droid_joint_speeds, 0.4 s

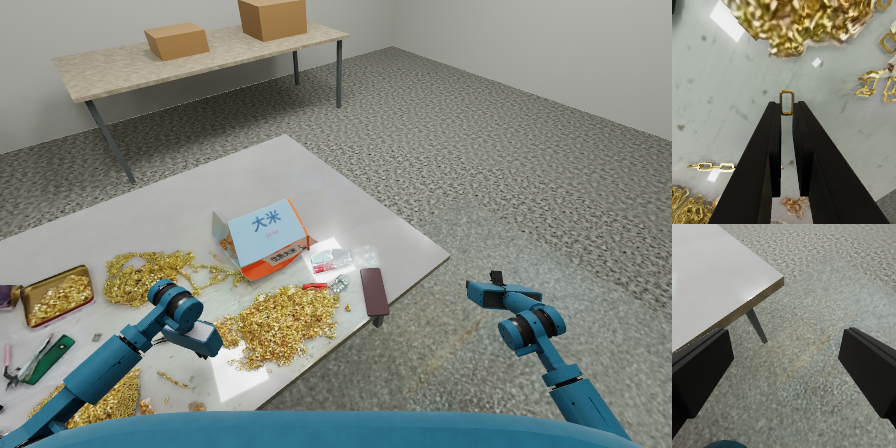R joints 109 -89 74 79 -9 -52 -156, 582 -421 146, 73 -2 -68, -5 -100 -3, 72. L joints -99 -83 123 -89 -10 93 -15, 428 358 47, 0 0 -100, -31 -95 0, 7. Torso joints 432. Base. Camera 60 1 914, 71 0 -71, 0 -100 1

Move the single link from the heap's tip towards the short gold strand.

[0.00, 0.00, 0.00, 0.00, 0.00, 0.00, 0.00, 0.00, 0.23, -0.08, -0.06, -0.06, 0.18, -0.08, -0.28, 0.96, 0.000, 0.000, 0.000, 0.002]
